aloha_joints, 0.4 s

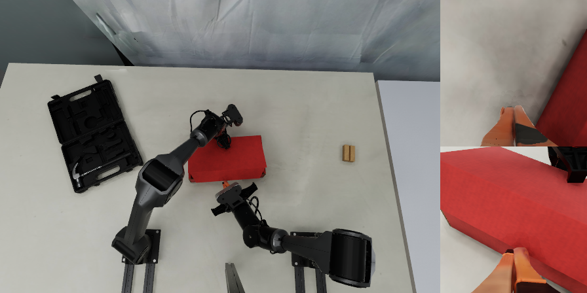R joints 78 95 -32 78 -39 -44, 198 4 101, 70 39 -60, 54 -84 8, 0. L joints -31 130 -97 3 50 25, 412 32 40, 13 -8 -99, -86 -50 -7, 0. Camera 60 22 971, 31 0 -95, 2 -100 0
[-0.547, 2.270, -1.695, 0.045, 0.865, 0.435, 0.00, 1.363, 1.659, -0.552, 1.359, -0.686, -0.773, 0.00]

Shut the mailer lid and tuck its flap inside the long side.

[-0.543, 2.256, -1.696, 0.049, 0.847, 0.429, 0.00, 1.401, 1.684, -0.538, 1.345, -0.685, -0.730, 0.00]
